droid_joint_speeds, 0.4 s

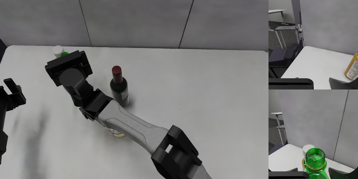R joints 55 149 132 10 27 2, 472 238 167, 88 47 -10, 48 -88 1, 74. L joints 17 69 36 18 0 0, 368 427 158, 91 30 -27, 31 -95 0, 74. Camera 50 -7 796, 46 2 -89, 3 -100 -1

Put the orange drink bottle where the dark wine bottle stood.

[0.09, -0.53, -0.98, 0.44, 0.09, 0.02, 0.01, 0.00, 0.00, 0.00, 0.00, 0.00, 0.00, 0.00]
